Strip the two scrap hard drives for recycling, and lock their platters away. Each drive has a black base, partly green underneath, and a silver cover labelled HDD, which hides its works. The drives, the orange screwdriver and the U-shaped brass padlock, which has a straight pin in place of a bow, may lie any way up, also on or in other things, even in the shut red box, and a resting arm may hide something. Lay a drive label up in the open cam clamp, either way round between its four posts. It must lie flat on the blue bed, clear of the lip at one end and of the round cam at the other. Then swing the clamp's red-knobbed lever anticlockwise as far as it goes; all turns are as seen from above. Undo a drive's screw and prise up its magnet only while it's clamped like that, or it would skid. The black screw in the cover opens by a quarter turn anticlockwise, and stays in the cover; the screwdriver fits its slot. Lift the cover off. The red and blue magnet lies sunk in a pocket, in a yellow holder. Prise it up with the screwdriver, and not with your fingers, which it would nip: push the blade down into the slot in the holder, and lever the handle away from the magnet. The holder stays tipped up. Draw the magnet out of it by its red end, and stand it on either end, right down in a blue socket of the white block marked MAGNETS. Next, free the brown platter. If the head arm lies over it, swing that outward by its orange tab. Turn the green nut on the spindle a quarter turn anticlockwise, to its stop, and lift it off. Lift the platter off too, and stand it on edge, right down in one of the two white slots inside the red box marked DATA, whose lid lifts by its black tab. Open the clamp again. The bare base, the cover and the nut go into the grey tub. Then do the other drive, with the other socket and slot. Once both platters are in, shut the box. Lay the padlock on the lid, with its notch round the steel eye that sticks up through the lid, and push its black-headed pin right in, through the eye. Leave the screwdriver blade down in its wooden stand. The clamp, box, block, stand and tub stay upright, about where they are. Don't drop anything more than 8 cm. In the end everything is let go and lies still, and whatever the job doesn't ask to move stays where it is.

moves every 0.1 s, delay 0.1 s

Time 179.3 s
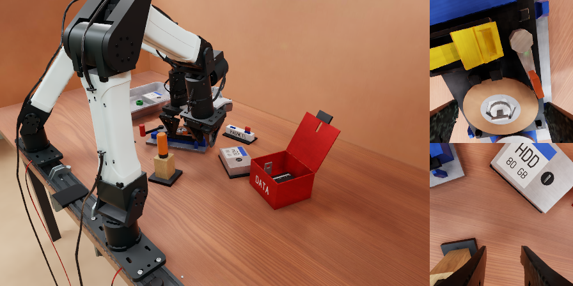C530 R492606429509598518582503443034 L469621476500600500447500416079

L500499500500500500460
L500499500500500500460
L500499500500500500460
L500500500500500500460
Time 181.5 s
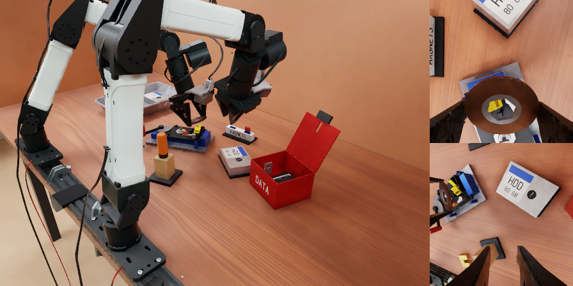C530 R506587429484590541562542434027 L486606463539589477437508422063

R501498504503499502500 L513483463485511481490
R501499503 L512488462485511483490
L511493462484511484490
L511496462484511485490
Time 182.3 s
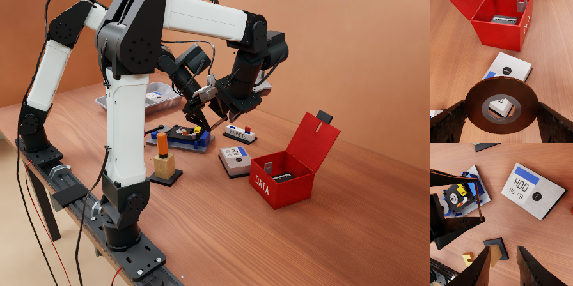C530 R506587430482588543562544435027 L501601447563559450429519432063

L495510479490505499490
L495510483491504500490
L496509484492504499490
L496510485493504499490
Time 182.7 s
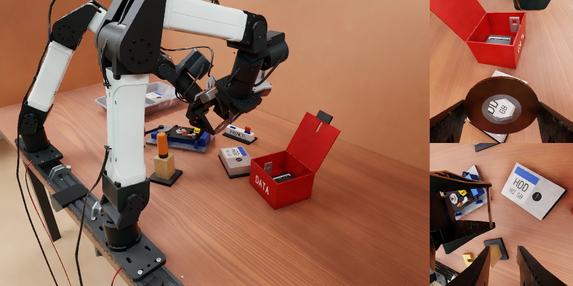C530 R506587430482588543562544435027 L503600443565550443427520434063

L495511485493504500490
L495511486493504500490
L496511486494503500490
L495511486494503501490
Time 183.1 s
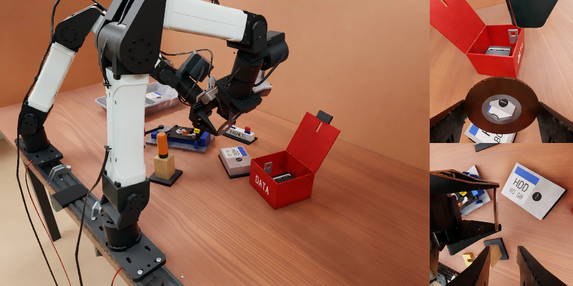C530 R506587430482588543562544435027 L505600440566544439427522436063

L493512489495503503490
L492512492496502504490
L492511494497501504490
L492510495498501503490
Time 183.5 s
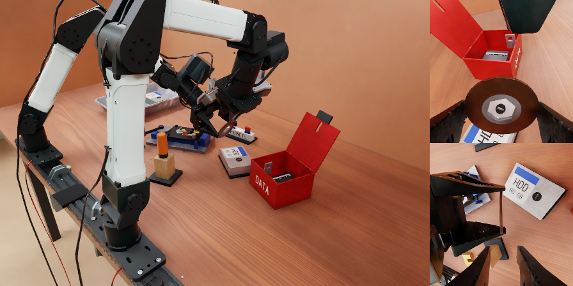C530 R506587430482588543562544435027 L505600439565542437426520436063

L493510495498501503490
L493510495498501503490
L494508496
L496506497
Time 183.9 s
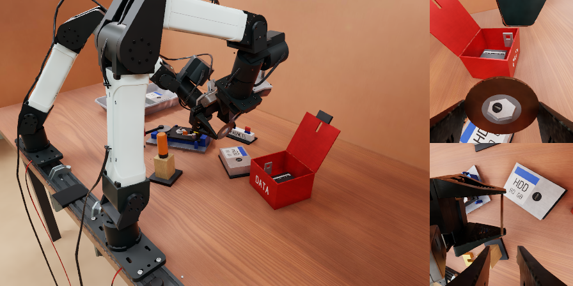C530 R506587430482588543562544435027 L504602438564543436425518436063

L498503498
hold
hold
hold
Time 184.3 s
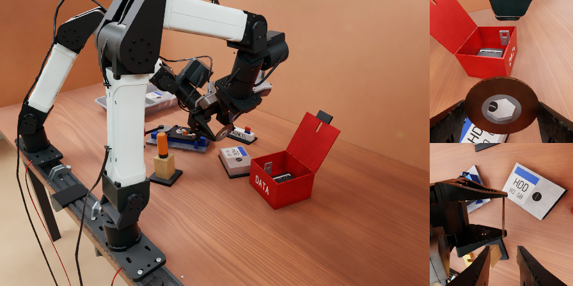C530 R506587430482588543562544435027 L504603437564543436425517436063

hold
R497507504
R494514508499499499500
R491515506
R486522503496499503500
R486523503496500504500
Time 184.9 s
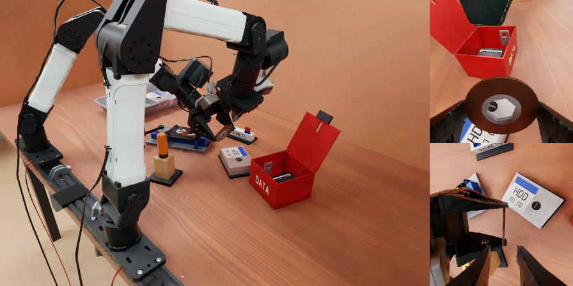C530 R508588432486588546564544437027 L504603437564543436425517436063

R486524502496500504500
R487520500496500504500
R487518499496499503500
R488517500496499503500
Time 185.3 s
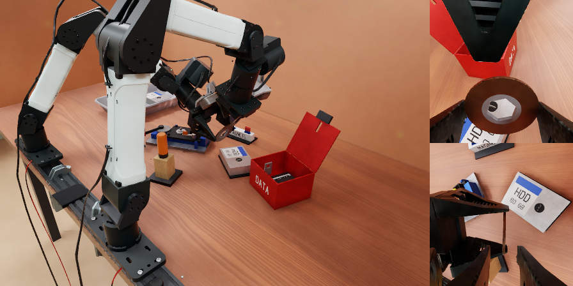C530 R507591434485588546563544436027 L504603437564543436425517436063

R487518500496499503500
R487519500496499503500
R487520500496500503500
R488518499496499503500
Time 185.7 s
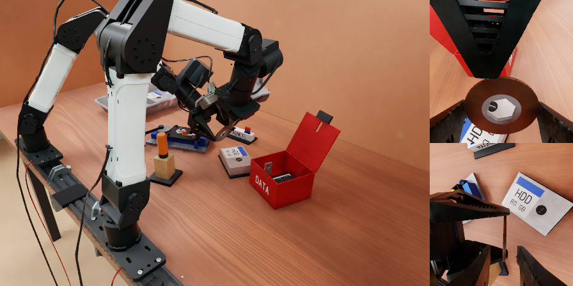C530 R507594435485588546564544436027 L504603437564543436425517436063

R488515498496499503500
R488513497496499503500
R489511497497499503500
R489511496497499503500
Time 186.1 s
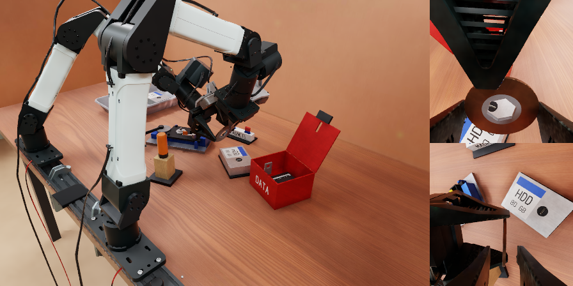C530 R507595436485588545563544436027 L504603437564543436425517436063

R489511496497499503500
R491508497497500502500
R495504499
R498502499
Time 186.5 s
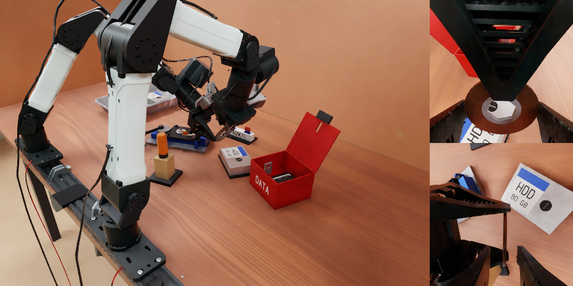C530 R504597435483589543563544435027 L504603437564543436425517436063

hold
hold
R500499500500500500474
R500499500500500500474
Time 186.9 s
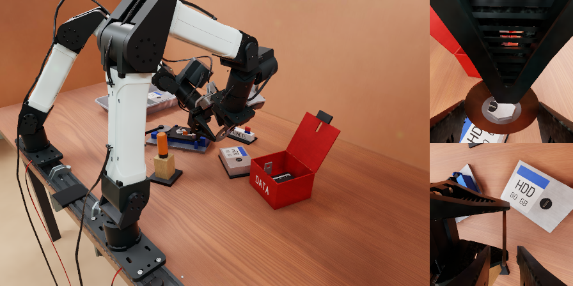C530 R504598435483589542562543435009 L504603437564543436425517436063

R500499500501500500492
hold
hold
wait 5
L500499501501500499520
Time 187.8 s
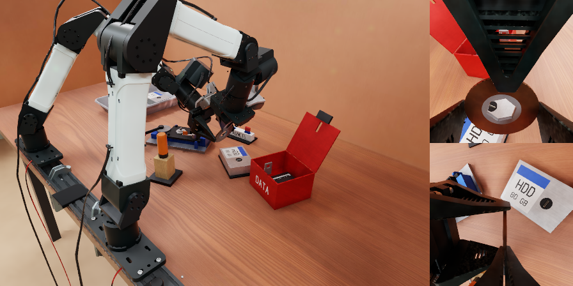C530 R504598435482589542562543435002 L503603437564543436425516436063

L500499501501500499520
L500499501501500500517
R500498501
R500498501
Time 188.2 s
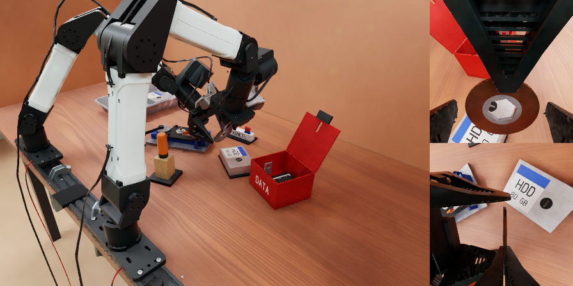C530 R504598435482589542562543435002 L503603437564543436425516436081

R500498501
R500498501 L493484510501500497500
R500498501 L486469520502499495500
L483470520501500495500
R500498501 L488470520501500494500
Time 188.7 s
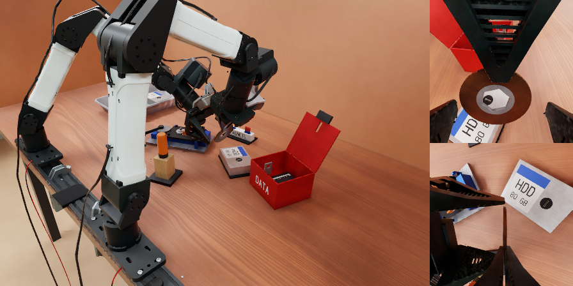C530 R504598435482589542562543435002 L500600441564544437425517436081

R500498501 L490481513500501496500
L490491508
L490492507
L491489509499501498500
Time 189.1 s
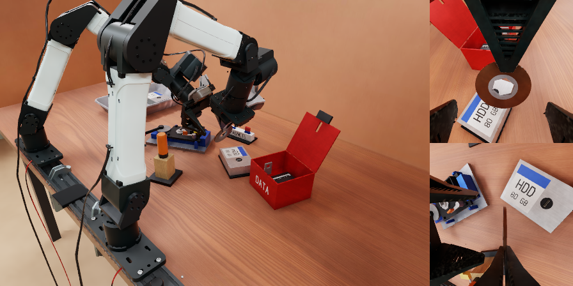C530 R504598435482589542562544435002 L498601443564544437425517436081

L491488509
L493486507
L495485505
L497484503
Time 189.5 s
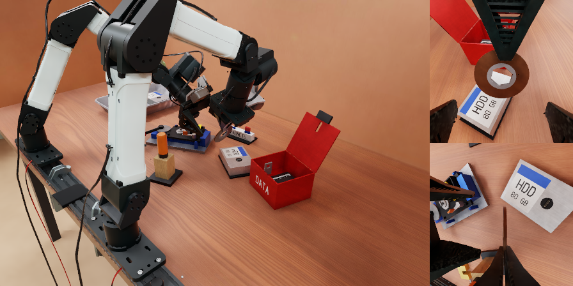C530 R504598435482589543562544435002 L496602445563545437425516436081

L497484503
L497484503
L497484504
L498486503
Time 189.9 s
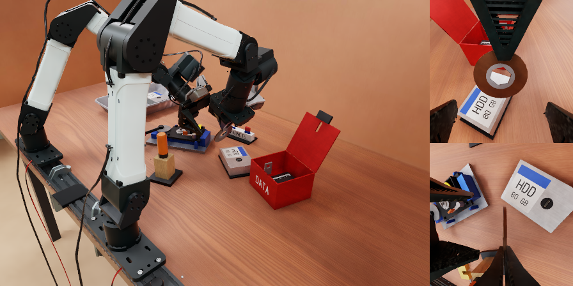C530 R504598435482589543562544435002 L496599445564543436425517436081

L499493502
hold
hold
hold
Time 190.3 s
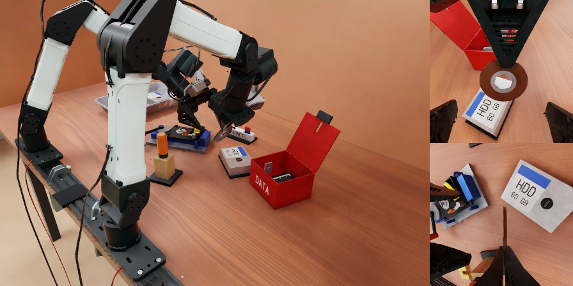C530 R504598435482589543562544435002 L496597445564542436425518437081

hold
R511490495499502497499 L495503503500496505460
R521479491498504494499 L490504505500493508460
R530470488497506490499 L487502507501490510472
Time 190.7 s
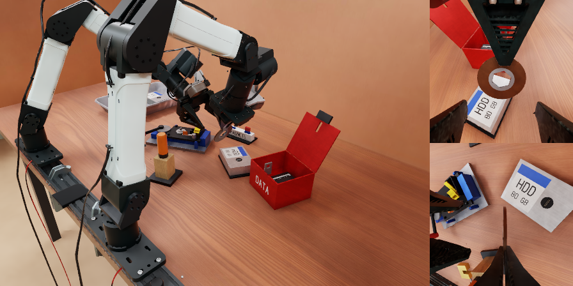C530 R504596434482589542562543434002 L493599445563545436425514436043

R531474489498506489499 L492499508502490507491
R534483482494507490499 L492499510502488508500
R537492475490508491499 L489503511502486511500
R541495472489510490499 L487505512501485512500
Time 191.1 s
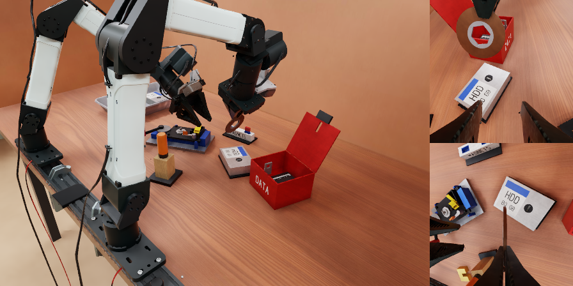C530 R513587430494591541560537429002 L489599446564551442429509430035

R544501471487510490499 L487504513502484512500
R544506470486510490499 L486504513502484513500
R542510471486509491499 L487504512502484513500
R542514469485510492499 L488504513502484512500
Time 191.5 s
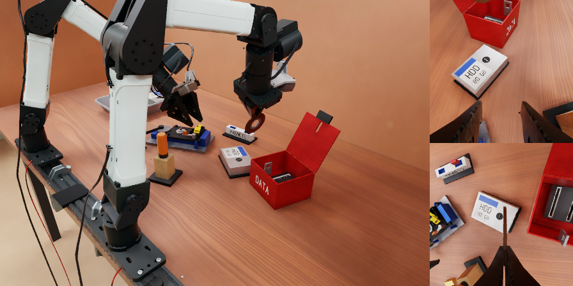C530 R526585422509594533554523419002 L482599449563561452439500421035

R544515468485510491499 L487505512502484512500
R543515469486510491499 L487506511502485512500
R537525470486509493499 L486505512502484512500
R531534471486508495499 L486505512503484512500
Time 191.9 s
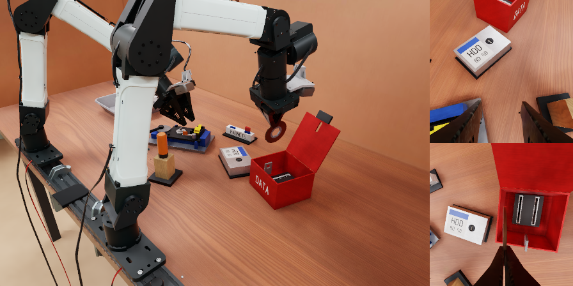C530 R536587415519595525547513413002 L477600451561568459449495414035

R525541471485507498499 L486505512503485512500
R514552474486505501499 L484505513503483514500
R508558479488504503499 L481506514503481515500
R502559484490502504499 L484500516504479514500
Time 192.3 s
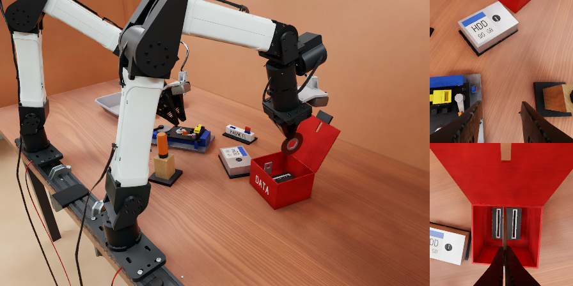C530 R543595411526595518543506410003 L470602454554578468462489408035

R499559485492501505499 L487494518505478513500
R497546486492501505499 L486496519505478513500
R496533486492501505499 L487495520505478513500
R499525488493501503499 L487494521506478513500
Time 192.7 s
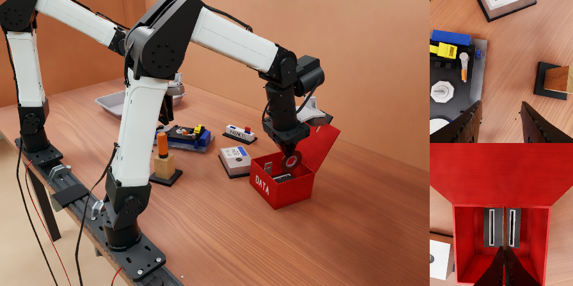C530 R543604411525596517543505410003 L461604458543588479483485403035

R500522488494501503499 L488493522506477512500
R500521488493501503499 L488494522507477512500
R500520489493501503499 L487494522507477512500
R500518490494501502499 L486494522507478513500
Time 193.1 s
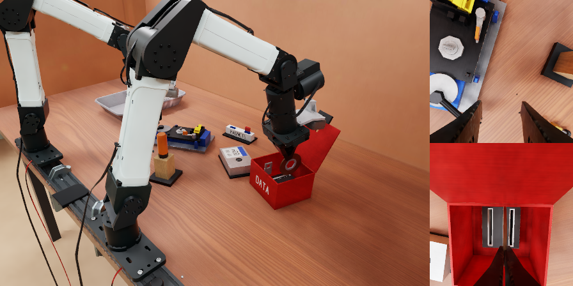C530 R543607410524596514542503409003 L452605461528595488504487401035

R499511493496500501499 L486495522507478513500
R499504496 L487497523507477513500
L487499523507478513500
L494501520506483509500
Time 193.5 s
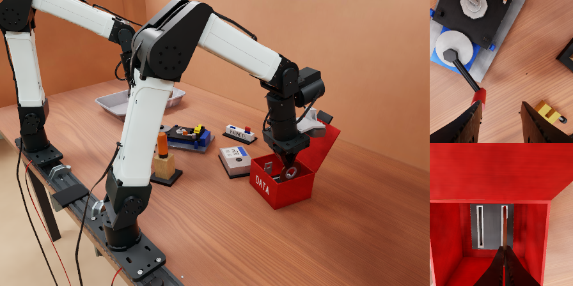C530 R543610408523597511542500409003 L443603465512599495526492404035

L497507516506487507500
L498511513505491506500
L497513511504492506500
L495514509504493506500
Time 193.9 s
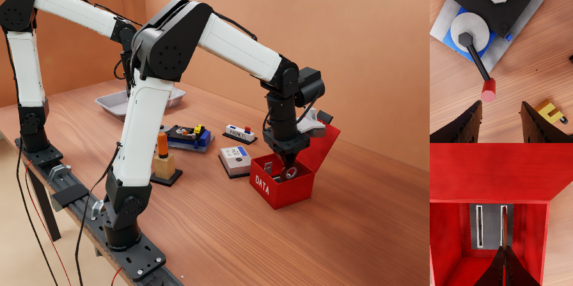C530 R543610408523597511542500409003 L442605467509600497533494406035

L494515508503494507500
L493516507503495507500
L492516507503495507500
L491516507503495507500
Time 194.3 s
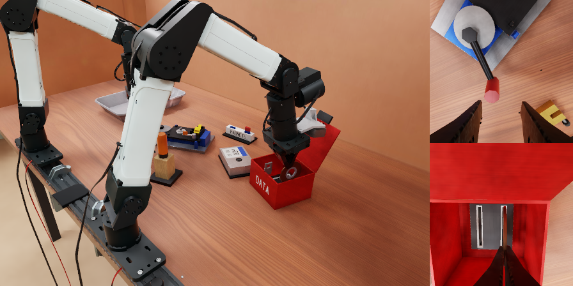C530 R543610408523597511542500409002 L441606467506600497535495407035

L493515507503495507500
L495513507503496506500
L497511506503496505500
L497510506503497504500
